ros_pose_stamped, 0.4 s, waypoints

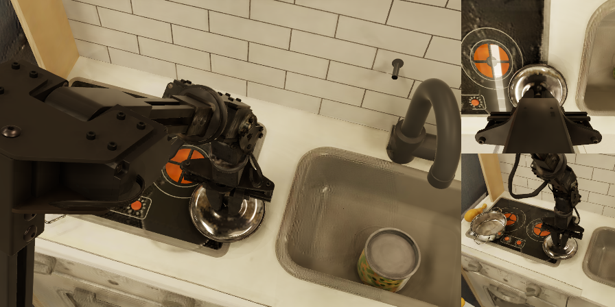R 310 -38 37, -1 0 -100, 10 -100 0, 13. Camera 18 -160 653, 48 20 -85, 38 -93 0
pose: {position: {x: 0.3096, y: -0.0380, z: 0.0373}, orientation: {x: -0.999, y: -0.048, z: 0.003, w: 0.000}}
gripper: {position: 0.0133}

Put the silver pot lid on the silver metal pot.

pose: {position: {x: 0.2918, y: 0.1044, z: 0.0833}, orientation: {x: -0.996, y: -0.086, z: -0.008, w: -0.009}}
gripper: {position: 0.0000}
